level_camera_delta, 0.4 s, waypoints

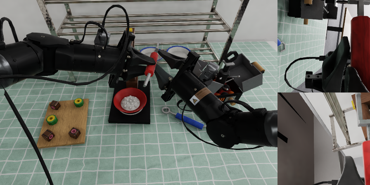R 53 266 365, -58 -15 80, -36 93 -8, 36. L 19 259 338, 89 35 28, 34 -94 9, 19. Camera 528, 0 72 69, 100 1 0

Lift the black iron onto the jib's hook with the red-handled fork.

R488504517499500498501 L500500500500500500481
